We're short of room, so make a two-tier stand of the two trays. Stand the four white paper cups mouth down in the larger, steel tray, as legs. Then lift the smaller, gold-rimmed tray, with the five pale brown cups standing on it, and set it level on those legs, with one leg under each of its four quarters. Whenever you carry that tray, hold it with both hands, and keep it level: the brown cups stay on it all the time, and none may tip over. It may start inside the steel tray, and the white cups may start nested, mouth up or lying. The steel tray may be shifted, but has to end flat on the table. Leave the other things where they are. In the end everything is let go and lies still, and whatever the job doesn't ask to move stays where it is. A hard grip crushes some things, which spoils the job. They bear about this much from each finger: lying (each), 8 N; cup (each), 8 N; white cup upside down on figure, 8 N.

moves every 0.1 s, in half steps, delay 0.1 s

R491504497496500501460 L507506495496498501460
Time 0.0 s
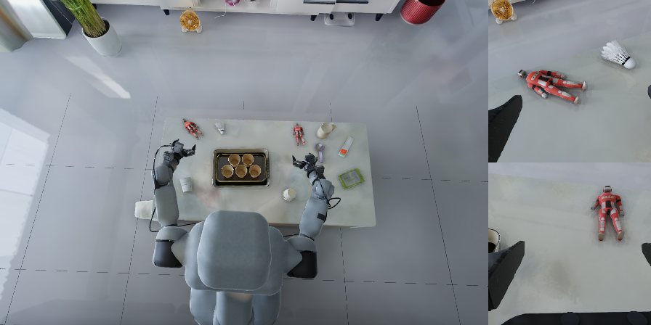C572 R586832370482559579598502520101e566789226 L423827386525556579595502469100e424789236

R481510495492502501460 L512512488492498499460
R460518488486502500460 L534522472484494499460
R443524483478502501469e501500496 L544534461477492497468e505500483
R434526482476502502481e439510522 L565540451471490496480e644518514
R434526482476502500491 L562552442475496498490
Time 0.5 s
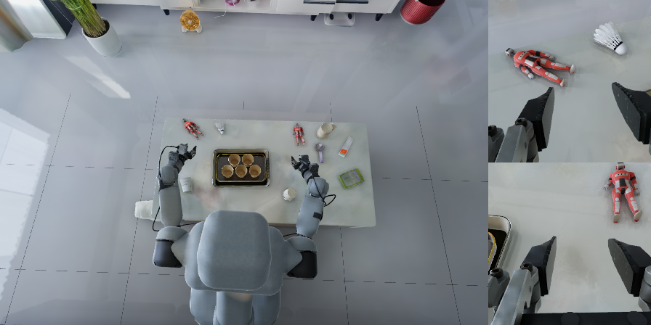C572 R579838366484569570598505517046e563790227 L428833380521566572596498473046e428789235

R455506497488504504500 L553530463486494490500e616508504
R487490508499504504500 L516508487495496495500
R507494503 L492496501
hold
hold
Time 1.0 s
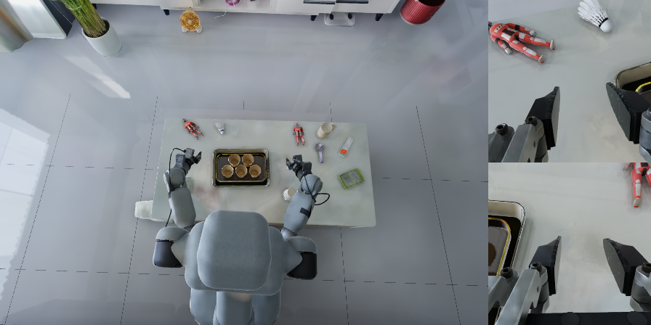C572 R572840365484574565598507516041e545792233 L435838374521571567597494476041e446791235

hold
R494496501505508507500 L502496500505492493500
R492494499510516515500 L506494497508484485500
R480502487512526522500 L515504481510474474500e486492435
R469502485515534530500 L523506476513464468500e483486420
R458514478506528523500 L528522461502470475500
R456522477496518515500e507492452 L536526460494478485500
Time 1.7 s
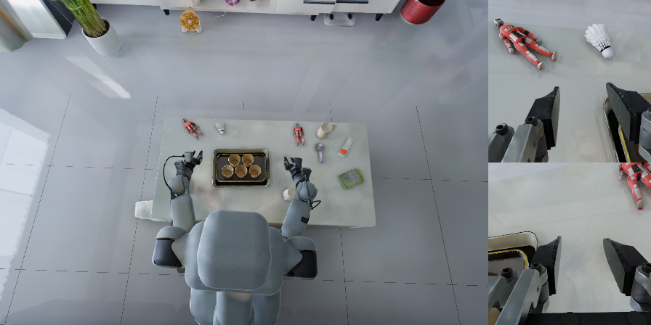C572 R568838365487563576597524497041e547790223 L438837372518561577597475497041e443789225

R451518483489508508500e595490459 L539520468487486492500e492492473
R454524481482502501500 L541524467481494497500e488496488
R452530477475492494500 L538526470476500504500
R442530481473488494500e670464540 L538530470473504506500
R451526485472482490500 L537534466470514513500e312472564
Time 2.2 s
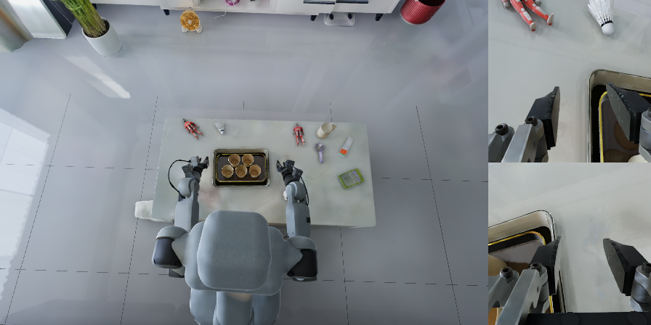C572 R557844360488573567595528486041e571786218 L446843364513572568595471512041e433787222

R449526488470480489500 L544530471469516511500e344466591
R455530487468480489500e616442620 L536530474467516511500
R458528488468478489500 L536532474465518511500
R466530489470478489500 L532532475467518509500e419452626
R464528491470478490500 L527532478469518509500e437448627
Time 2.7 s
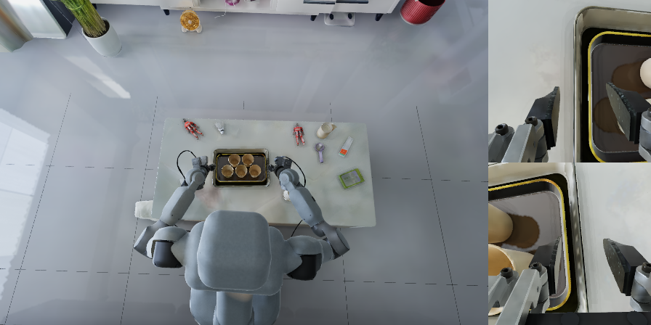C572 R544851355484590541598519495041e601773243 L456852355515590541598480508041e400779243

R481522495478484491500e533438610 L514526486477514510500
R494514503487488492500e520452578 L509516493485510506500
R504510497493494495500 L505510493492504501500e489484534
R506504501 L496504501e490488516
R506502499 L496502499
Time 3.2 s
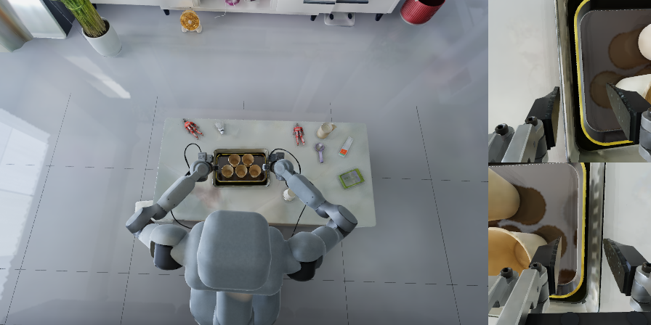C572 R539855354485595526599515504041e607763263 L460856352514596526599485502041e393772261

hold
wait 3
R502508502500502500494 L500508502500500500494
R500514502500502500494 L503514504500500500494
R495526505498500500488e500488524 L503528508500502500488e494486529
R491534507498500500488e497484535 L508536511500502500488e494482539
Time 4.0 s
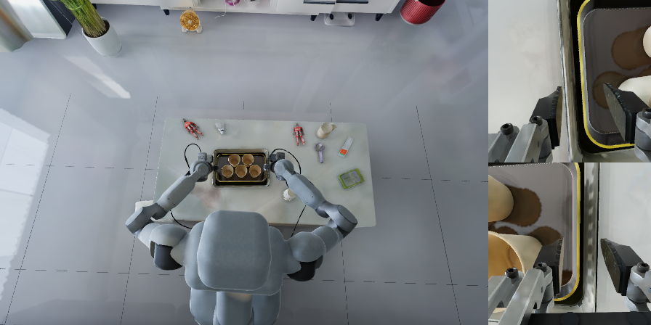C572 R540857355485595526599515503035e607763264 L460858352514595526599485502034e392771262

R498534510500500498488 L498538512499502504488
R495534509500500500488 L504536510498502502488
R493532507500500500490 L505532509500500500490e501488530
R497530507500500500494e497484531 L503532508500500500494e495482535
R495520505e504474536 L497522507
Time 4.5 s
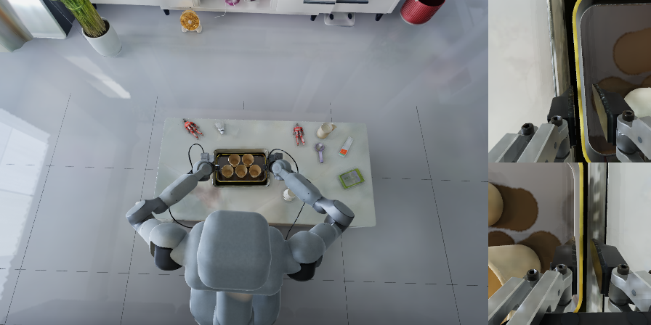C572 R538865357485595526599515502016e605762269 L462866355514596526599485501016e392769269

R503512506 L498516502
R503506504500500498495 L500508502500500500495e497490517
R498504500500500500495 L502502502500500500495e496488515
R496500501500500500492 L496498503500500502492
R496500501500500500494 L498500500500500500494
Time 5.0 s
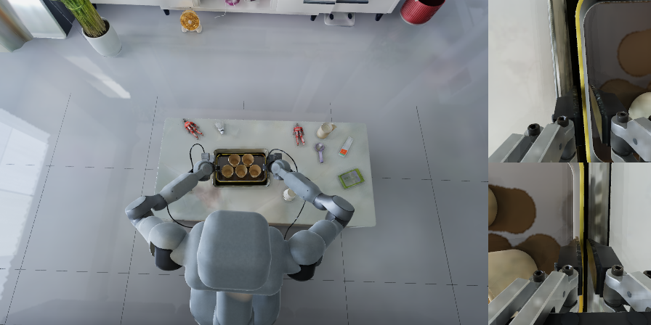C572 R538868357486596526599514502009e605759273 L462869355514596526599485501009e391767273

R498500500500498500495 L500502500500500500495
L498502500500500500495
hold
hold
R500500500500500500504 L498502500500500502504
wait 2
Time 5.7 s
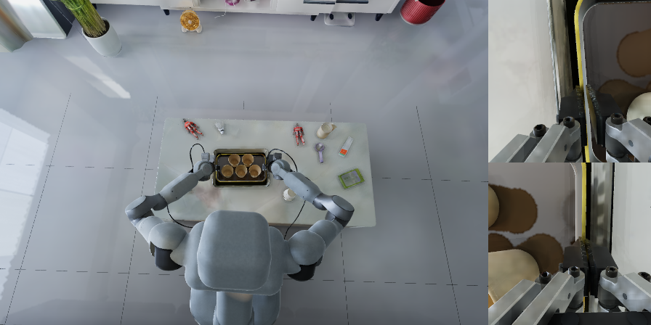C572 R538868358485596525599514503005e605759274 L462869355514596526599485501005e391766273

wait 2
R500498498 L498498498
R500494498 L498496498
R501484492 L499484492
R500476488e522470509 L500472488e476470514
R500466476e531462503 L500462476e465462510
R503460465 L501456467
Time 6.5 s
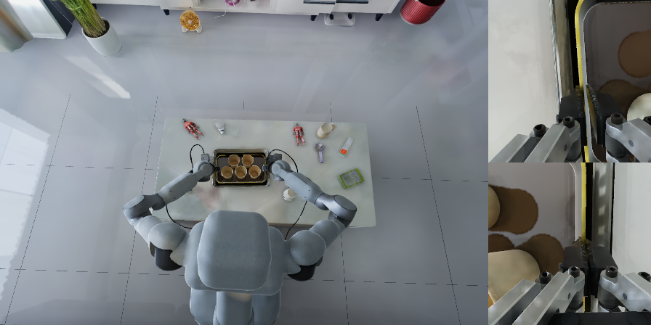C572 R537864355485596525599515502005e608756273 L461866353513596525599486502005e389764273

R502462447 L504458447
R500466433 L502464433
R498476419 L500472421
R499482415e533476464 L501478417e464474467
R500490409e530478461 L502486409e468476465
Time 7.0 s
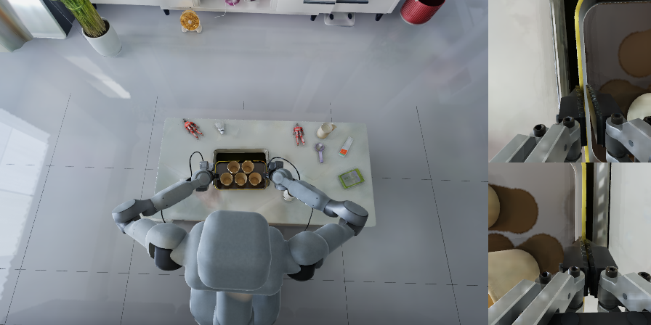C572 R538856340485595526599515503005e616750266 L461858338513596526599486501005e381758268

R499494405 L502490407
R499498401 L501494403
R499500401 L501496401
R497506405 L501502405
R498512409 L502508409
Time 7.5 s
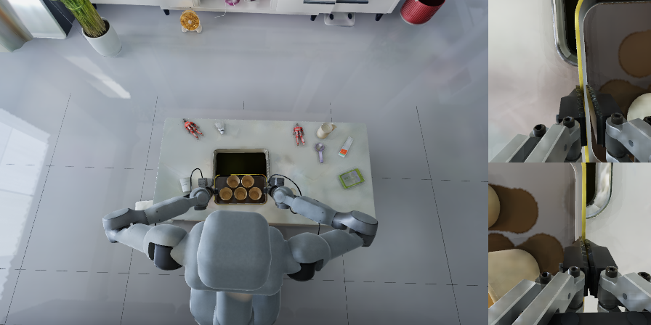C572 R537855318485595526599515503005e622746256 L461857316513596526599486501005e374754259

R499522419 L502516421e492498459
R501528429e502508463 L503524429e496504460
R502536447e497514470 L502532447
R502540461 L504536461
R503538477 L503534477
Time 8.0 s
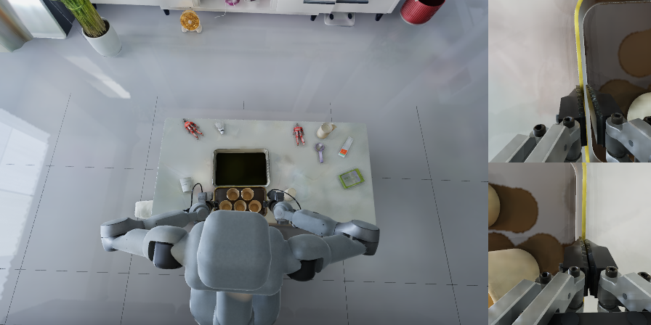C572 R537861302485595526599515503005e624747249 L461863300513596526599486501005e373754251

R501534484 L502530486
R501524492 L501522494
R501518496 L501514496
R502512500 L502508498
R502508500 L502504500
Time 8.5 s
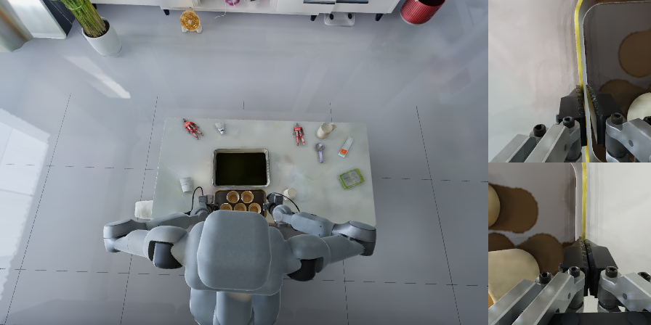C572 R537867299485596525599515503005e622749248 L461869297513596526599486501005e374756250

R502504500
hold
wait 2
R502502500500500500514 L502500498500500498514
R502500500500500500510 L502500498500500498509
R500498498500500500507 L502498498500500500506
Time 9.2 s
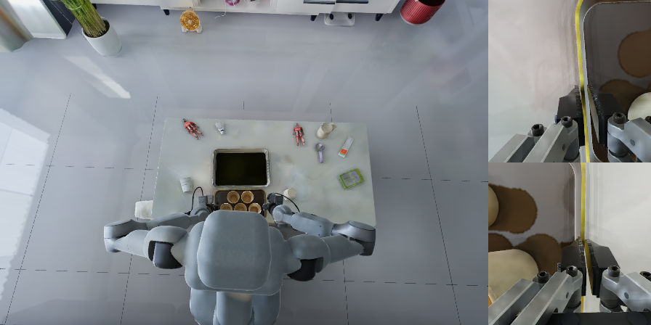C572 R538868299485596526599514503010e622749248 L461870297513596526599486501011e374756250

R498498498 L504496501
R499486494 L506488499
R503476491 L503480495
R504456489 L495464491
R506444489502498502500 L492452489
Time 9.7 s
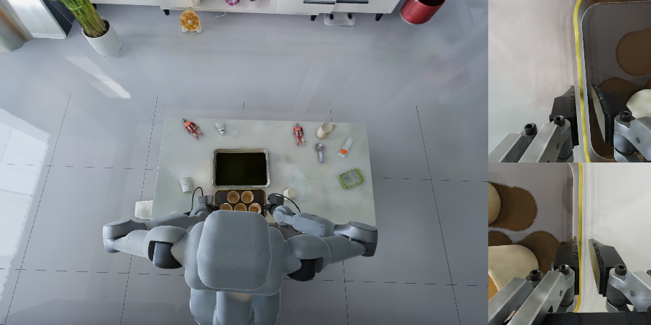C572 R538865298486596525599514503014e624747247 L460867296513596526599486501014e373754249

R510434496507490503540 L485454494506496497540
R516432501510484502540 L478460501512494496540
R526436508513478504540 L453478509520490497540
R532442509515474506537 L443488521526486496538
R547446515517474503526 L419496523529484502527
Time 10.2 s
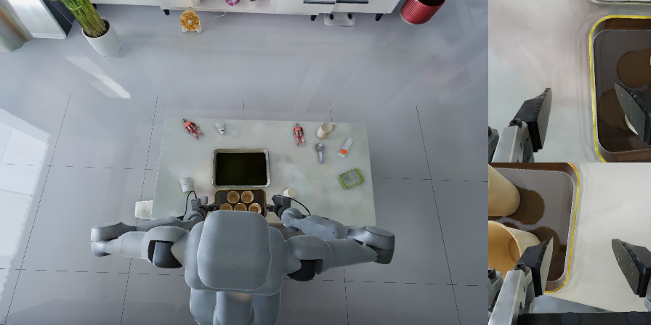C572 R543850297479593531597516517062e631732241 L454858298514591538598483505061e367746246

R553450514517472503514 L409498528533482505514
R559456517519472503500 L403500527532480511500e495490466
R564460518519472503500 L403502525531482517500e503506467
R572470519516472501500 L407500529526484522500
R577474524518472501500 L411502528520486527500
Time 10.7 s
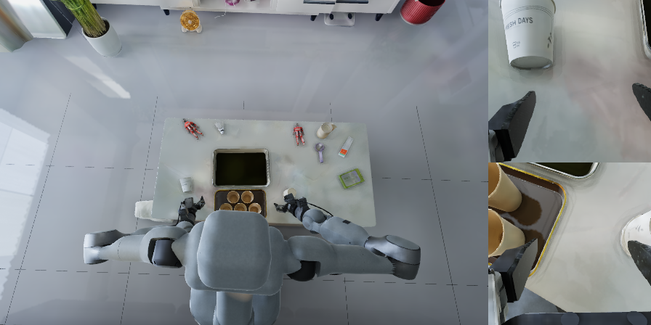C572 R556838300466586538588515545082e635711233 L431856308499576565598488516081e365741240

R588484529523466503500 L437500526515490520500
R596494530525462504500 L460502514508494513500
R602516529527460502500 L479500507505498507500e505508483
R598530529529458502500 L494500503e503504481
R570536521520470501500 L499502496
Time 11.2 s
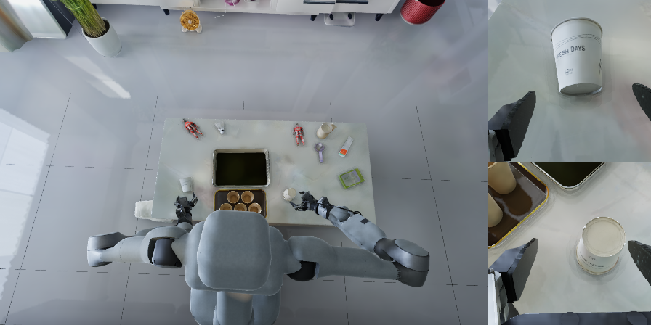C572 R575836305447574540565506575082e636704230 L419856312485568572598499521081e367744238

R551534516512482500500
R522516509506490501500
R513506506
hold
R498498502
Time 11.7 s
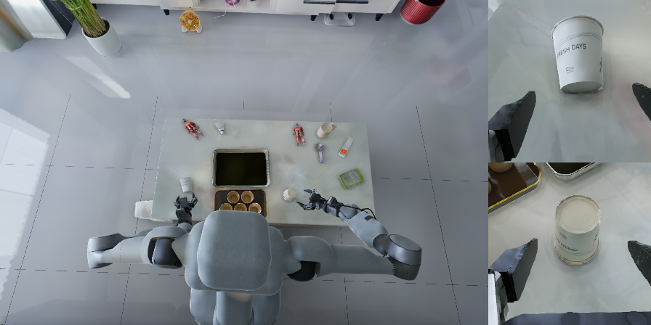C572 R583841307441571539556500583082e635711233 L419856312485568572598499521081e367745237

R498498502
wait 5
R492506503500500500495 L499506508500500500495
R487514506500500500495 L498512514500500500495
R474530514500502500495 L493524531500500500495
R469544519500502500495 L489534544502502502495
R463548520500500500495 L484538551502502502495
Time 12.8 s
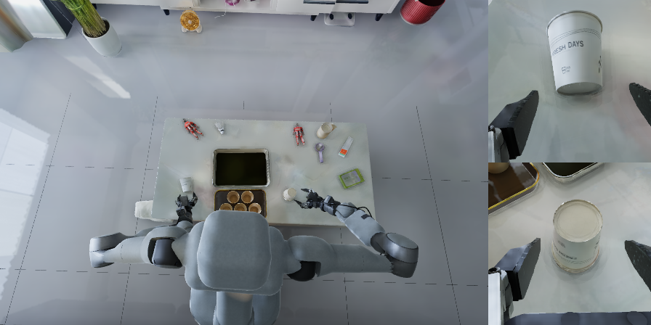C572 R580845310441570540556499583076e635715235 L419860316486568572598499520076e368747237

R466550517498500500495 L483542549
R472542516 L485534545e520530497
R478536516 L488528538e519528495
R487526510500500498495 L487518522502498502495
R493516505500500498495 L490512514500498502495
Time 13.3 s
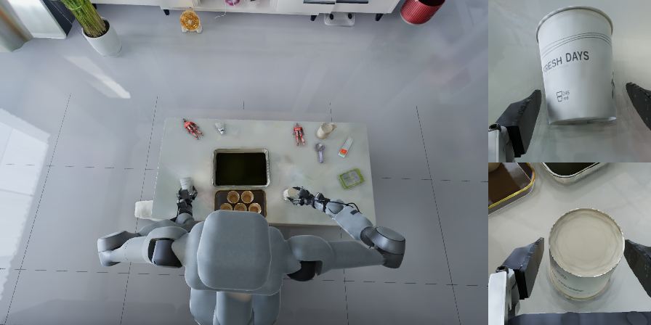C572 R571854315441570539555500583070e633725240 L417868325486568572598499520072e372754238

R500508502500502498495 L495504509500498500495
R502504500500502500495 L499498506502500500495
R500504498500500500495 L499498504502500500495
R499504496500500500495 L498500502500500500495
R499504496498500500495 L498500500500500500495
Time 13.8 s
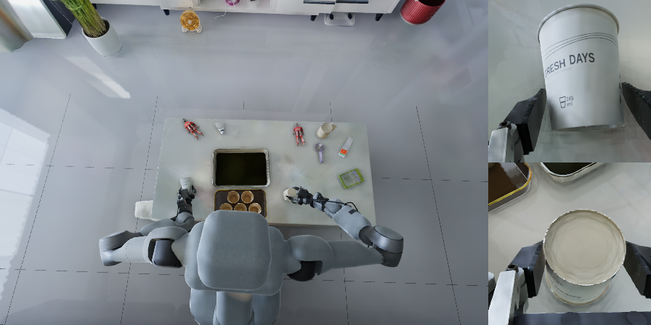C572 R571856316441570540556499583062e633727241 L416869327486567573598499520063e373755238

R499502496498500500495 L498498502500500500495
R500502498500500500495 L498498502500500500495
L498498502500500500495
hold
hold
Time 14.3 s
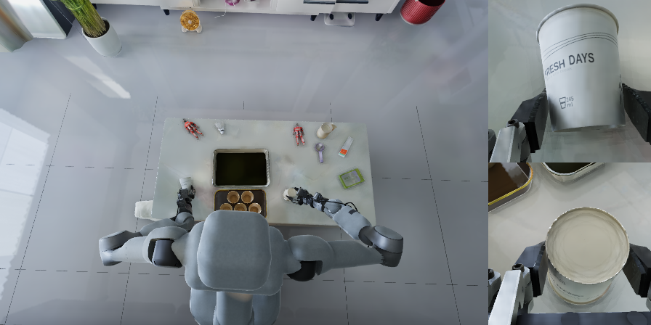C572 R571856316441570540556500583057e633727241 L416869327486567572598499520057e373754238

hold
R500492500500500500495 L500494500500500500495
R502484500500500500508 L500488500500500500508
R502454502 L500464498
R501426504 L500442498
R494404511 L511432504496492488500
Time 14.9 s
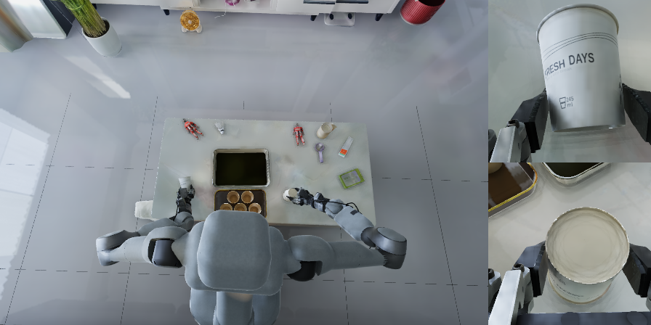C572 R571851314442571539556500583057e634723239 L416864327485567573598500520057e371752238

R488398512 L522434509491484479500
R463416536 L538442524485476468500
R442436558 L550456533481470458500
R415462580 L561458551483466454500e507514505
R409484593502498500500 L561464553483466454500e515528504
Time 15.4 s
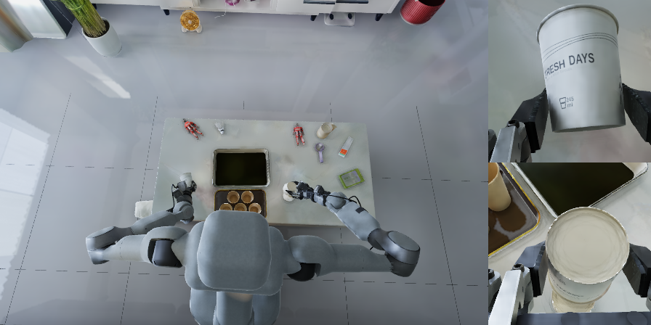C572 R564833322442572539556500583057e635715237 L423853329491581559589480541057e368746241

R404498598 L568468558482464452500
R408502599 L568472560480464452500
R414514596e465590560 L571474564483464454500
R416520596e455592562 L569478566481464456500
R418528594 L573484564479464455500
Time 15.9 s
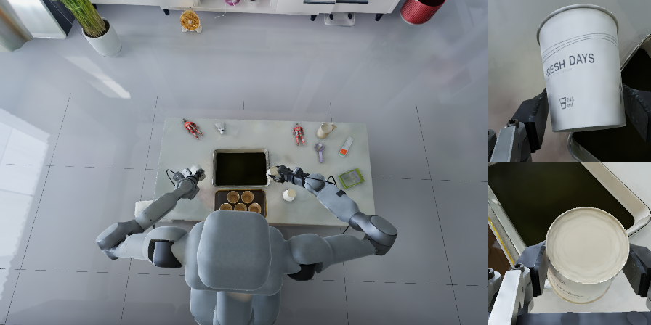C572 R540836345442572538555500584057e628734252 L443847341513590541556459572057e375757245

R419536592 L573486567481462454500
R426542595502500498500 L571494564479462455500e575572525
R429550588 L570498560478462453500e581568524
R452560566 L566502557478462453500
R471570545e439550534 L563506553476462453500
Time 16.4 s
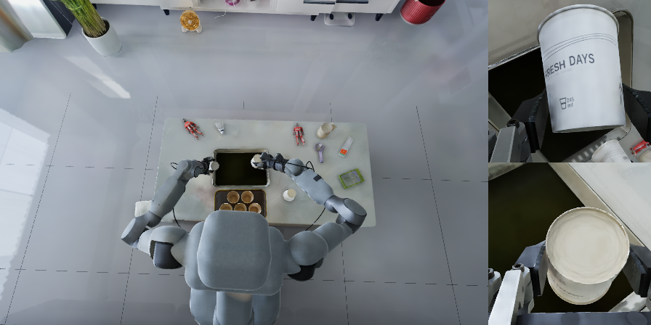C572 R519846365441571538554500584057e612753270 L464844355540586532511461591057e392773251

R495566523e455540513 L558510550474462453500
R501554508 L554514546474462453500e608556507
R509534505 L547522539477464455500e617554498
R505518503 L546526533476464453500
R502506502 L525544518481472467500
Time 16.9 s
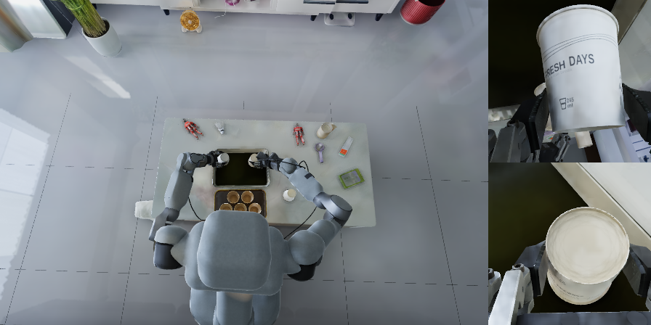C572 R517859370442572539555499584057e603760274 L479846367564570532469485594057e415785255

L514554514486480478500e574520505
L507552507492490487500e565514504
L504546501495494495500
L496530501
L502518498
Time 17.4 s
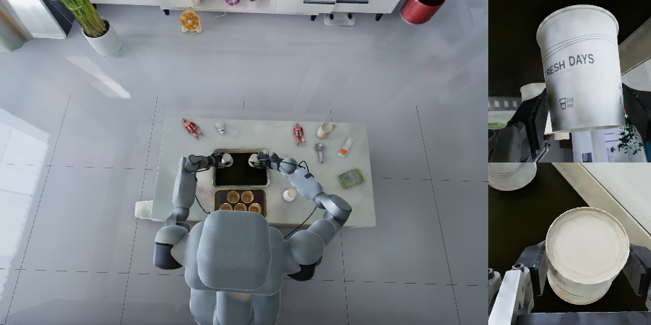C572 R517859370442572539555499584057e603760274 L482857370569564535457498590057e428789255

L500508500
hold
Le510502502
Le510502500
hold
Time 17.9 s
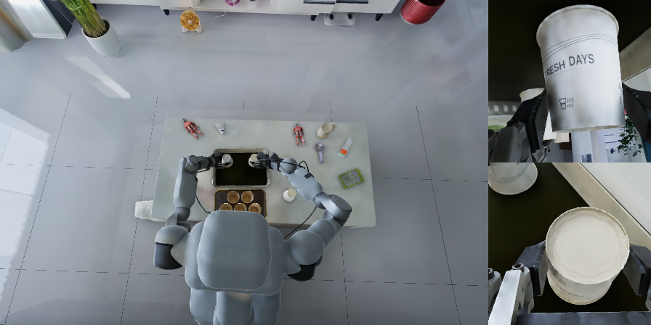C572 R517859370442572539555499584057e603760274 L482858370569564535456498590057e429789256

hold
hold
R500502500500500498523 L500502500500502500524
R500502500500500498523 L500502500500502500524
R500498500500500500517 L498500498500500500517
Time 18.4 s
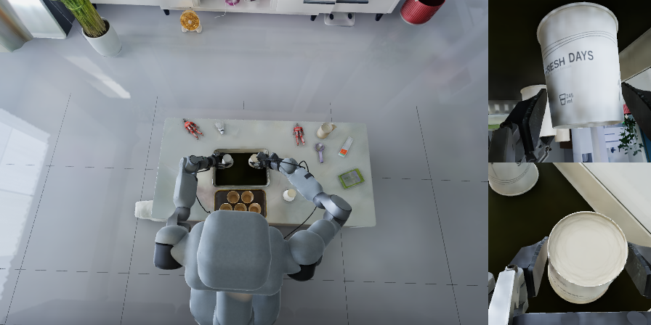C572 R517860370442572538555499584069e603760274 L482858370569564534457498590069e429789256

R502494500500500500505 L498496498500500500505
R515474492 L487480492
R526454486 L474466486
R542438473502496500500 L460454478505506503500e483500470
R549432462502492502500 L459448470509510507500e478498465
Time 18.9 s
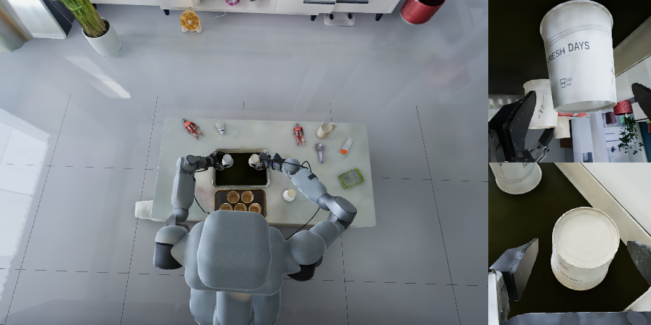C572 R521854367442572538554499584080e608757271 L479853368569564534458498591080e427789253

R570446444500486502500 L467460459519524517500
R579458433500480502500 L475478443527536528500
R591476425500478498500 L484492426532544534500
R593484423500480498500e542458445 L487500415534546533500
R593490423500482500500e536464444 L485506403532548534495
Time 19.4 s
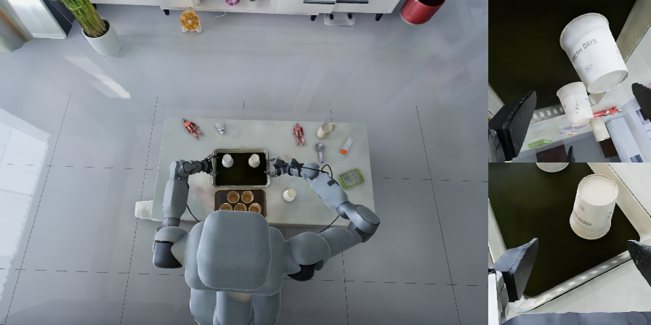C572 R540843351436571529540499592080e622744260 L471847355564571530487472595080e416786242

R593494423500484500500 L484508395532548534495
R597500422498484498500 L485510389532548534495
R597500422498484498500 L484512385532548534495
R599506420500484498500 L486514383532548534495
R599508420498484498500 L485516381530548534495
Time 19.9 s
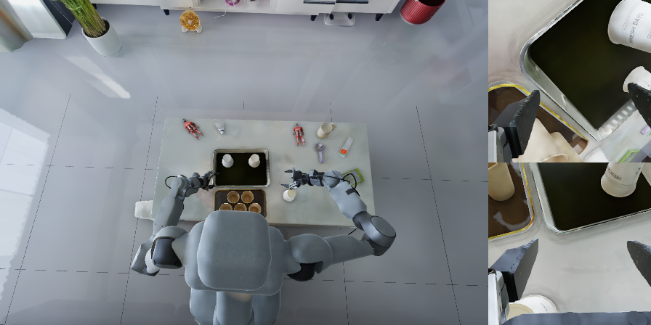C572 R562841331431571518524499597080e629734249 L465849330551581529538448577073e400776222

R597512420498482498500 L487518381530548534495
R594516427498480500500 L488518384529548532495
R572518444498484498500e500506488 L491522388527548532495
R552516468500492498500e496510490 L490524394529548532495
R519506489 L494524408527544530495
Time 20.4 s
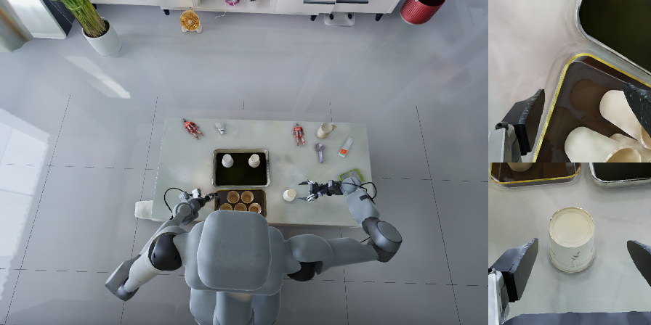C572 R583843313429571506508500600080e631730244 L459854306537585537580450535066e386758206

R508504497 L495526416525542530495
L499518443518532522500
L501516455508520513500
L497508482505510505500
L500506488
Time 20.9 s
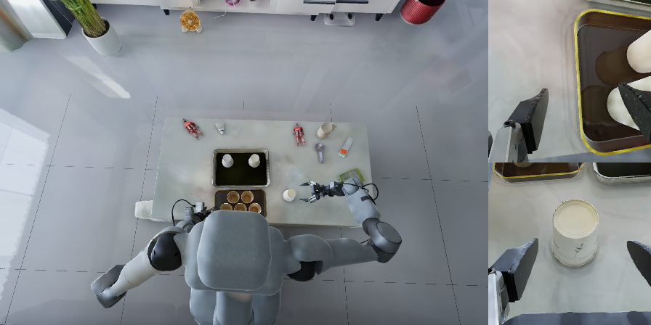C572 R584844312429571505507499600080e631731244 L458858292531585543593465502060e379747204

L497504496
L499504496
L499502496
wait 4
R494508499500500500495
R490514498500500500495
R475530498500500500495
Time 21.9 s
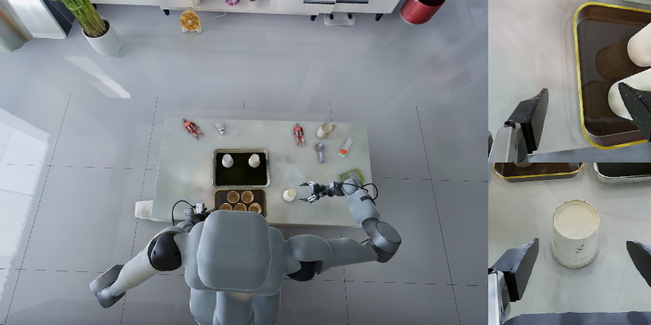C572 R583845312429570505507499600078e631732244 L458859291531585543594465501060e379747204

R467544495498500500495
R459548494498498500495
R461548498
R466540501
R471534498
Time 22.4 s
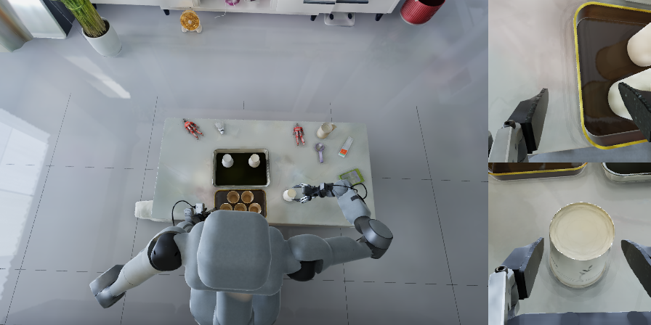C572 R574855312429571504506500600071e628739247 L458859291531585542594465501060e379747204

R484522499500502500495
R490512500500502500495e493516493
R498506500500500498495e497510492
R498500502500500500495
R500498502500500500495
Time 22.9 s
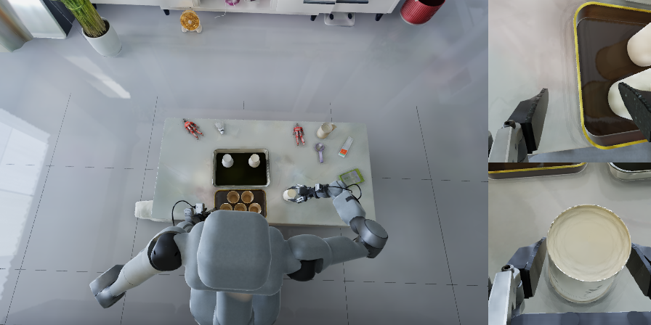C572 R571859312430571505507500600065e626743247 L458859291531585542594465501060e379747204

R500500500500500500495
R500500500500500500495
R500500502500500500495
R500500502500500500495
hold
